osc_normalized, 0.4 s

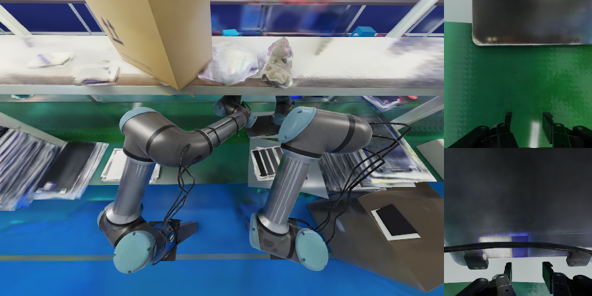R 735 -521 17, 7 -54 -84, 99 12 0, 45. L 692 -73 34, 1 0 -100, -99 -12 -1, 45. Camera 107 7 767, 47 -1 -88, -1 -100 1

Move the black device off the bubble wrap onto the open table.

[0.002, 0.308, 0.000, 0.000, 0.000, 0.000, -0.02, 0.000, 0.000, 0.000, 0.000, 0.000, 0.000, -0.03]
